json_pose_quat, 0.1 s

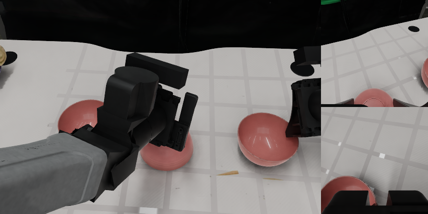R 392 -217 48, 52 27 -81, 22 -96 -17, 3. L 404 32 82, 78 -41 -48, -47 -88 0, 70. Camera 53 40 544, 65 1 -76, -2 -100 -3
{"right": {"position": [0.392, -0.217, 0.048], "rotation": [0.116, -0.949, -0.081, -0.283], "gripper": 0.003}, "left": {"position": [0.404, 0.032, 0.082], "rotation": [0.124, 0.834, -0.208, 0.496], "gripper": 0.070}}

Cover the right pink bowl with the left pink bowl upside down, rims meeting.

{"right": {"position": [0.389, -0.217, 0.045], "rotation": [0.116, -0.950, -0.078, -0.280], "gripper": 0.000}, "left": {"position": [0.413, 0.040, 0.145], "rotation": [0.131, 0.826, -0.192, 0.513]}}
